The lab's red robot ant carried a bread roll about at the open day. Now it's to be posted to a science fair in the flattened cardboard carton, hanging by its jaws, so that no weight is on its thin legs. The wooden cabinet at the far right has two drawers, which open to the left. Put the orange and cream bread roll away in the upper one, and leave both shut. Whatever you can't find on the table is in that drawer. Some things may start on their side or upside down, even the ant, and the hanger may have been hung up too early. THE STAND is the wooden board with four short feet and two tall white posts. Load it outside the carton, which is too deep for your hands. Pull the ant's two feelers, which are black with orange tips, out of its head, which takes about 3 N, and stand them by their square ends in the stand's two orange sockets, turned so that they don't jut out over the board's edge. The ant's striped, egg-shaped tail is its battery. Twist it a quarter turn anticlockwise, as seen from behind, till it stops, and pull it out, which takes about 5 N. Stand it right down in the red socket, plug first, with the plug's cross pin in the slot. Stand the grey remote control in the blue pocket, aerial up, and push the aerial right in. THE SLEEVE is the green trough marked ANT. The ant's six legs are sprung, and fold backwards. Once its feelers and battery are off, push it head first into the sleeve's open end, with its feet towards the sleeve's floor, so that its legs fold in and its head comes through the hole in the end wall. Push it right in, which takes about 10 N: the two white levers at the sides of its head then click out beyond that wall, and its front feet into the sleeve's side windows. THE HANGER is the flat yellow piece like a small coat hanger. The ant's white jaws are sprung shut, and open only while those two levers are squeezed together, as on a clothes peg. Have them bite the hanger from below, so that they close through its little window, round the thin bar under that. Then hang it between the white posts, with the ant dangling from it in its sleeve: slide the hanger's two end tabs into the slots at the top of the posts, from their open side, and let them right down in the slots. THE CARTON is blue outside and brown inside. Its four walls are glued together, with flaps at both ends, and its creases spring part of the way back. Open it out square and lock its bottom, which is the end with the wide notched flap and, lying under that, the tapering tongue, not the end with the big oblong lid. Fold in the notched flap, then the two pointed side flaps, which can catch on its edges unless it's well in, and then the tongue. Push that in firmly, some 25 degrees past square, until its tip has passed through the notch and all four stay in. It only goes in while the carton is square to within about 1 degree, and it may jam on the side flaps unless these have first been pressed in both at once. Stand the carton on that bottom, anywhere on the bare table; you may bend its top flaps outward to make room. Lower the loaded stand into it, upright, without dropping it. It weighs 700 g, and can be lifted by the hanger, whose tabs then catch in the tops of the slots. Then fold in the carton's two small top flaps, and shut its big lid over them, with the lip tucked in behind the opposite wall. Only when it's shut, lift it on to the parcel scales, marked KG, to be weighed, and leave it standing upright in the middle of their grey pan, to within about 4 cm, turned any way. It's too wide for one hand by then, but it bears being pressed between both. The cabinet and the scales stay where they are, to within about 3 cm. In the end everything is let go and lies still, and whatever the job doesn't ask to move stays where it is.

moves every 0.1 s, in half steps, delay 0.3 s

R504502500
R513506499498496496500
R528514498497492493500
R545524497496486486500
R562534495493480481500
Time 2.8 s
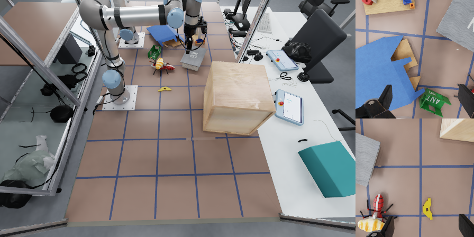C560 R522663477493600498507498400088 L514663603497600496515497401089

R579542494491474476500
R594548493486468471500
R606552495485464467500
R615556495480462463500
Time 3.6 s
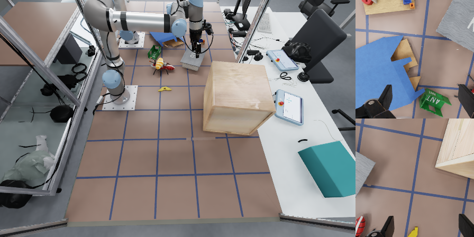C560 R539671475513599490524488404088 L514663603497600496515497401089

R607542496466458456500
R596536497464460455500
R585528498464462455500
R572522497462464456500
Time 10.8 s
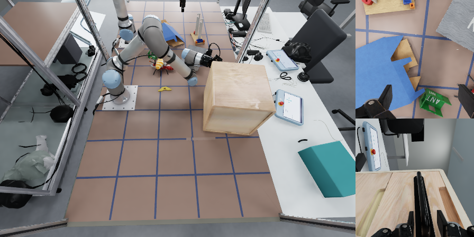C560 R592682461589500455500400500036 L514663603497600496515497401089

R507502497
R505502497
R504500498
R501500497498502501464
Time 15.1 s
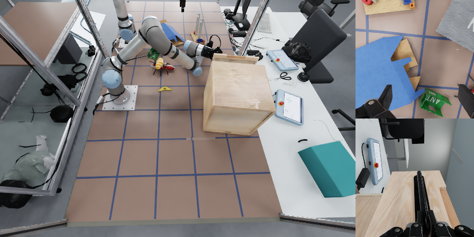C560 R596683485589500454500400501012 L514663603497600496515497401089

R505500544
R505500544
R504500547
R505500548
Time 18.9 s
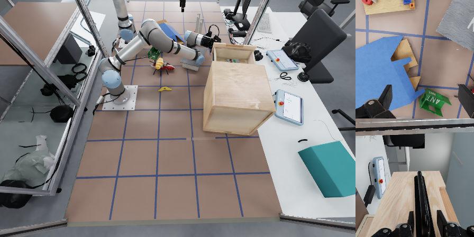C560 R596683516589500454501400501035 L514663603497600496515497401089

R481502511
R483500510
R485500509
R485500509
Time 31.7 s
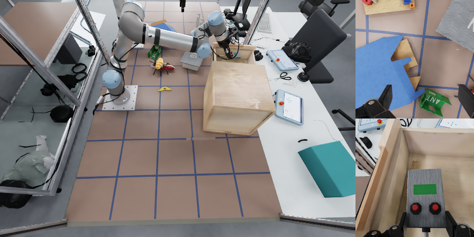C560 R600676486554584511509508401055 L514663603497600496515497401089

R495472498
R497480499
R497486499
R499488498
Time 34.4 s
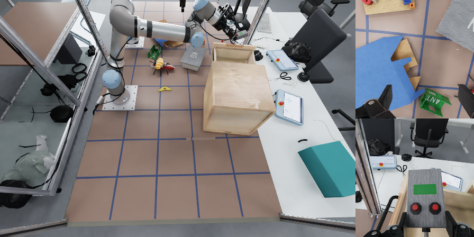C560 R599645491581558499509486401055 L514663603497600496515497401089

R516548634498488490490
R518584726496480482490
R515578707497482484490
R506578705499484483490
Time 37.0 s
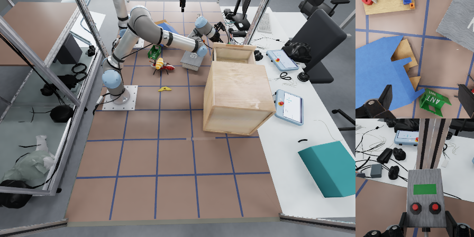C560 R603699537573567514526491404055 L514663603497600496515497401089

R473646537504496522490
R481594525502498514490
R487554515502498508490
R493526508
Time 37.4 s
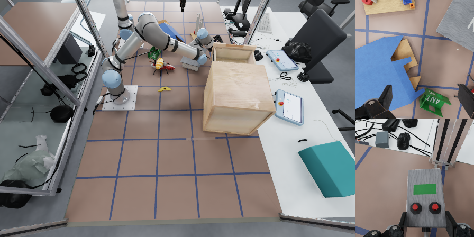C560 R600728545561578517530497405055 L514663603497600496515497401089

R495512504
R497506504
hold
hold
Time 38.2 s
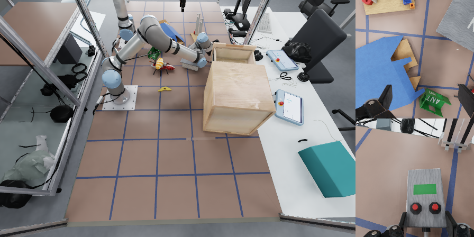C560 R598738547556580519531500405055 L514663603497600496515497401089

R502510499
R502514499
R501518497
R501518497
R501516497
R499516498
R499516498
R499514498
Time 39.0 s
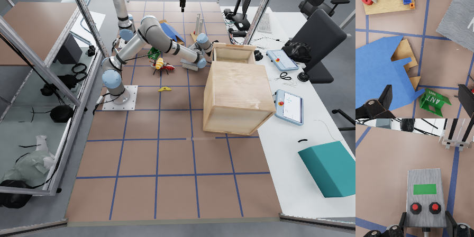C560 R598739548557580519532500405055 L514663603497600496515497401089

R501514497
R501512497
R501512497
R501508497
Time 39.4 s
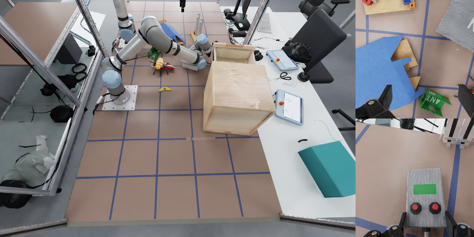C560 R598741548557580519532500405055 L514663603497600496515497401089

R501508497
R501508497
R501508497
R501508497
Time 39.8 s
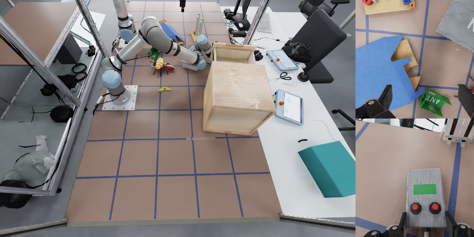C560 R598742548556580519532500405055 L514663603497600496515497401089

R501508497
R501508497
R501508497
R499508498
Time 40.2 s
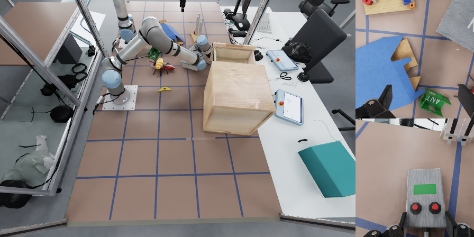C560 R598743548557580519532500405055 L514663603497600496515497401089

R499510498
R499510498
R499510498
R499510498
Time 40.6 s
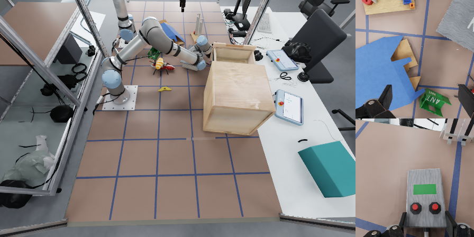C560 R598743548557580519532500405055 L514663603497600496515497401089

R497510499
R497508499
R497508499
R496508497
R496508497
R496508497
R496508497
R496508497
R497508499
R497508499
R497508499
R496508497499500503515
R496508497499500503515
R496508497499500503515
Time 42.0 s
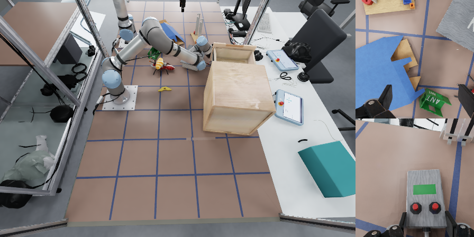C560 R598744548557580519532500405054 L514663603497600496515497401089

R496508497499500503515
R497506499499500503514
hold
hold
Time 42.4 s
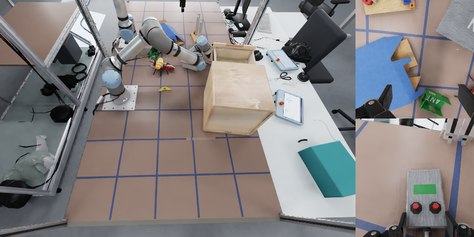C560 R598744547557580519532500405062 L514663603497600496515497401089

hold
hold
hold
hold
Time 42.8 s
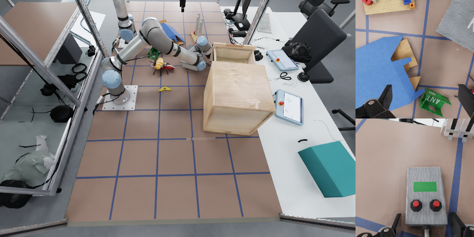C560 R598745547556581518532500405069 L514663603497600496515497401089

hold
R495488498
R487480495
R481470493
R476464491
R479470492
R477468493
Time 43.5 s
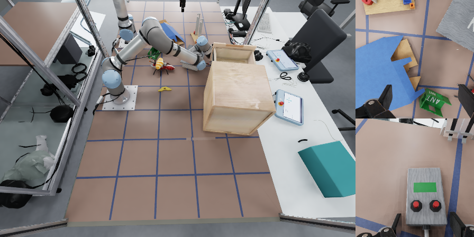C560 R597744547556581518532500405069 L514663603497600496515497401089

R476466491
R474464492
R472460491
R477468493
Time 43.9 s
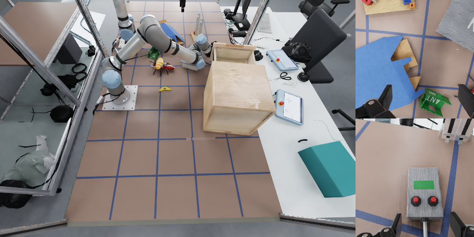C560 R595740546556581518532500405069 L514663603497600496515497401089

R482476495
R488486499
R493492499
R496496500
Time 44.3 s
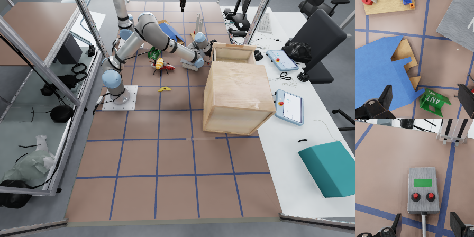C560 R592736545556581518531500405069 L514663603497600496515497401089

hold
hold
hold
hold
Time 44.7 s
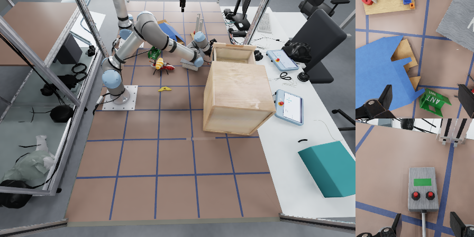C560 R591735545556581518532500405069 L514663603497600496515497401089

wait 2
R482482495496494502500
R445446486492480506500
R424428480489472510500
R432436481491476509500
R451456485492482506500
R472476491495490504500
R487488495
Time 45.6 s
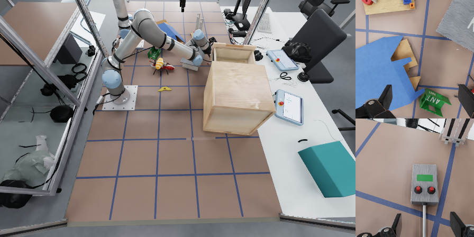C560 R586730544553582520537498407069 L514663603497600496515497401089

R494494496
R498498496
hold
hold
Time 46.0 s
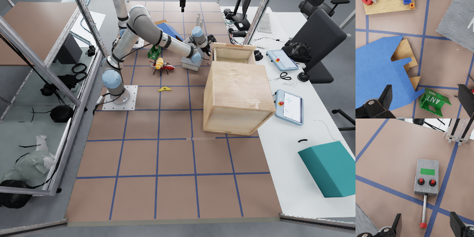C560 R581726543550584520542497410069 L514663603497600496515497401089

hold
R496498497500498500500
R479488488496492502500
R450472473493484503500
R412456453490472507500
R370442435485460511500
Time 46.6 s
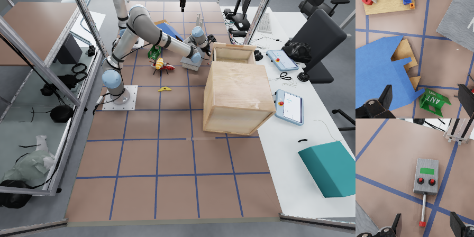C560 R581725542550584521543497410069 L514663603497600496515497401089

R329434419484450512500
R288432407483440515500
R250436401483434517500
R298454422488448512500
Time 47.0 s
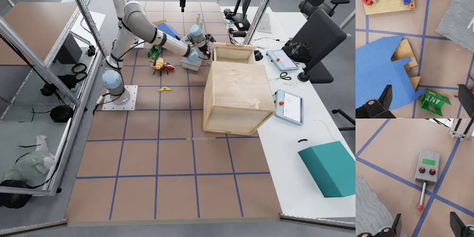C560 R572721537545586522552494415069 L514663603497600496515497401089

R276464422490444511500
R252476424493440512500
R300484441495452509500
R271494440498446510500
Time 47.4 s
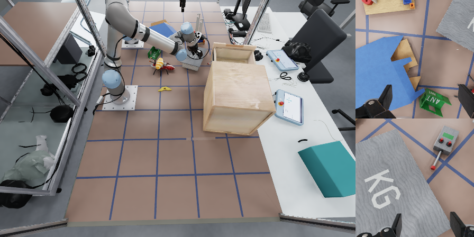C560 R546713526534590526572493431069 L514663603497600496515497401089

R254506443500444509500
R302510456501456506500
R284520458503452505500
R280530464505452506500
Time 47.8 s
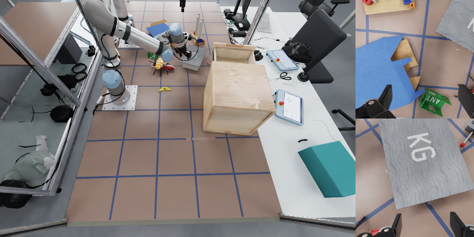C560 R519710518524592530586495449069 L514663603497600496515497401089

R274540467507450506500
R284546473509454505500
R316544480508460503500
R362536488505470502500
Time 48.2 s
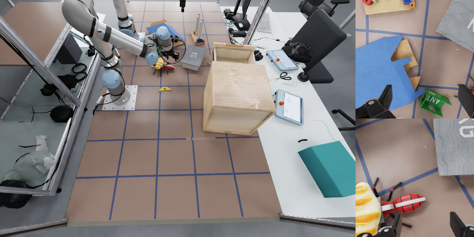C560 R493712512514593535595498468069 L514663603497600496515497401089

R411526493504480500500
R447516496503488501500
R472510498
R488504499
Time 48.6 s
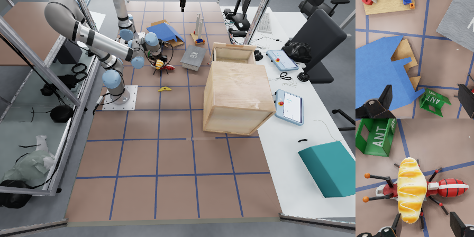C560 R470717510506592540599500484069 L514663603497600496515497401089

R496502500
hold
hold
hold
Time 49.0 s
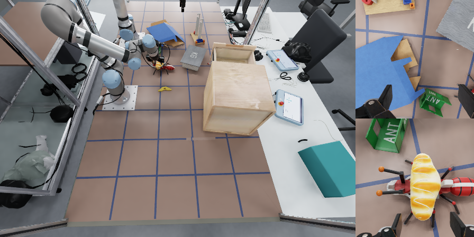C560 R465718509505591541599500488069 L514663603497600496515497401089

R500512504500504500506
R502522508500506500506
R502532514500508500506
R503540516500508500506
R502532514
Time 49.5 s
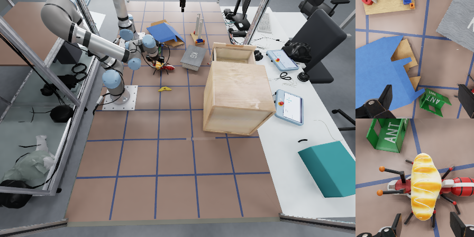C560 R465719509505591541599500488069 L514663603497600496515497401089

R502534514
R503534516
R501538517
R502532514
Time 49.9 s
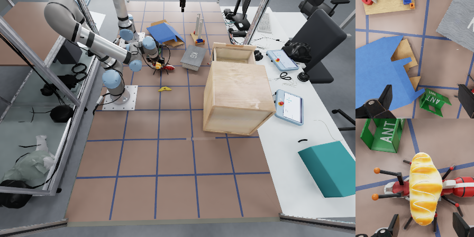C560 R465723511506591541599501485075 L514663603497600496515497401089

R502532514
R502532514
R502534514
R503536516
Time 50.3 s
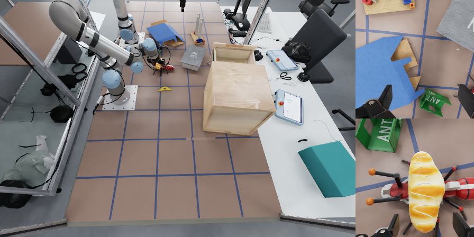C560 R466727513506591541599501484075 L514663603497600496515497401089

R501528513
R502520508
R500510504500502500460
R501506502500502500460
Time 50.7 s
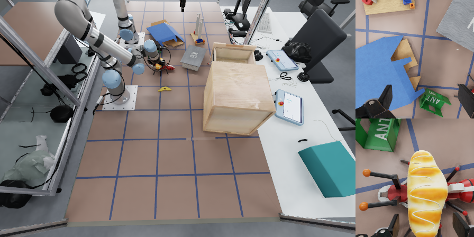C560 R466731515506591541599501484075 L514663603497600496515497401089

R501502502500502500460
hold
R500500500500500500460
R500500500500500500460
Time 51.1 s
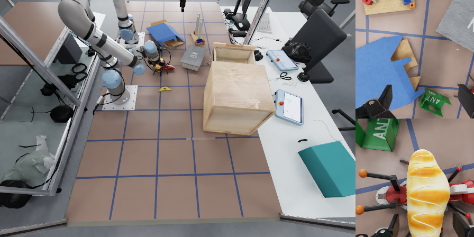C560 R466732516506591541599501484069 L514663603497600496515497401089

R500500500500500500460
R500500500500500500460
R500500500500500500460
hold
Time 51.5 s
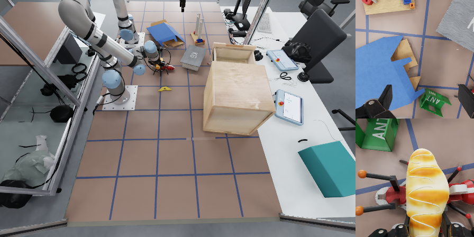C560 R466733516506591541599501483043 L514663603497600496515497401089

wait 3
R500488500
R500476500
R500464500
R502454499
R502450499
R502462499
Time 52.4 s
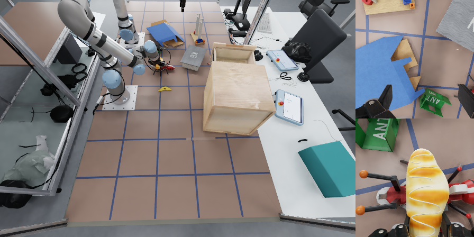C560 R466732516506591541599501483043 L514663603497600496515497401089

R503460501
R503460501
R503456501
R503452501
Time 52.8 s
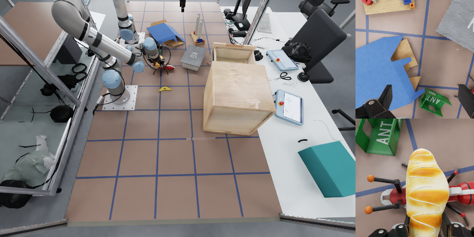C560 R466727516506591541599501483043 L514663603497600496515497401089

R500450500
R500460500
R500472500
R502484499
